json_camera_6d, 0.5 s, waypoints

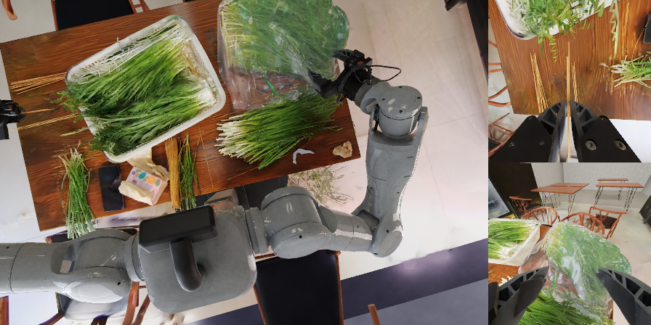R 217 -266 758, -48 -65 59, 81 -58 1, 79. L -675 -151 849, -3 -16 99, 14 98 16, 3. Camera 1019, 0 -2 -100
{"right": {"position": [0.217, -0.266, 0.758], "rotation": [-0.339, -0.485, -0.806, 0.811, -0.584, 0.010], "gripper": 0.079}, "left": {"position": [-0.675, -0.151, 0.849], "rotation": [0.990, -0.143, 0.005, 0.141, 0.977, 0.161], "gripper": 0.003}}

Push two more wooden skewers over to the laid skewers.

{"right": {"position": [0.217, -0.266, 0.758], "rotation": [-0.339, -0.485, -0.806, 0.811, -0.584, 0.010], "gripper": 0.079}, "left": {"position": [-0.694, -0.146, 0.983], "rotation": [0.976, -0.216, 0.014, 0.211, 0.965, 0.154], "gripper": 0.000}}
